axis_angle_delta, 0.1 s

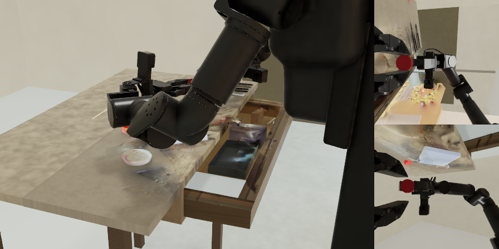R 391 -70 140, 8 100 1, 0 -1 100, 52. L 397 -22 133, -9 -99 -4, -100 9 0, 33. Camera -451 999 542, 60 -71 -38, -76 -65 1

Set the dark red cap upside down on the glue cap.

right position: -0.1 -2.9 0.8; rotation: -0.42 -0.76 -0.50 0.3; gripper: 5.2
left position: 1.4 2.5 -0.5; rotation: 0.98 -0.20 -0.05 10.1; gripper: 2.2
